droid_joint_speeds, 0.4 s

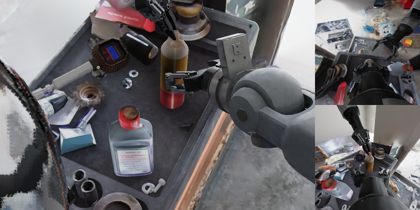R joints -147 -70 102 99 106 -19 16, 523 200 168, 41 71 -57, 87 -50 0, 91. L joints 115 36 -69 -80 -65 26 63, 555 260 205, 18 -47 -86, -94 -35 -1, 13. Camera 31 -119 790, 48 39 -79, 63 -78 0

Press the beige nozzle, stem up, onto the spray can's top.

[0.00, 0.00, 0.00, 0.00, 0.00, 0.00, 0.00, 0.11, -0.04, -0.03, -0.03, -0.01, -0.01, -0.02, 0.00, 1.00]
